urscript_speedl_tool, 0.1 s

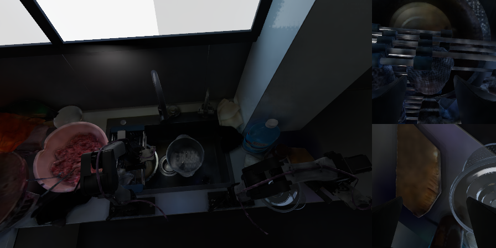R 538 823 172, 43 89 -13, -76 28 -59, 87. L -290 1018 300, 24 97 3, 15 -1 -99, 64. Camera 977, -1 88 47, 100 2 0

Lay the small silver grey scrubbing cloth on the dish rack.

speedl(in_tool([0.000, 0.000, 0.000, 0.00, 0.00, 0.00]), a=5) # right
rq_move(0) # right
speedl(in_tool([0.017, -0.015, -0.086, 0.26, -0.04, 0.03]), a=5) # left
rq_move(66) # left
